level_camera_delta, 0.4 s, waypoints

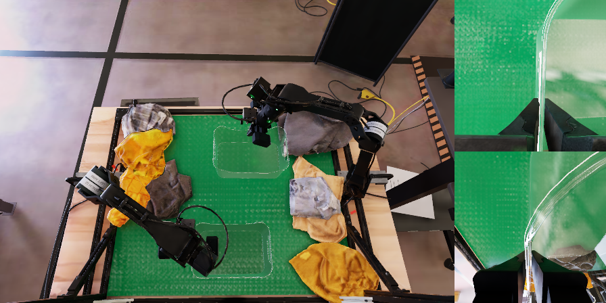R 94 885 483, -44 89 -9, 0 -10 -99, 2. L -98 939 85, 9 100 2, 100 -9 1, 2. Camera 1037, 1 91 42, 100 -1 0

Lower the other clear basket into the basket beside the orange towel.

R498497499500497500498 L500500500500500500498
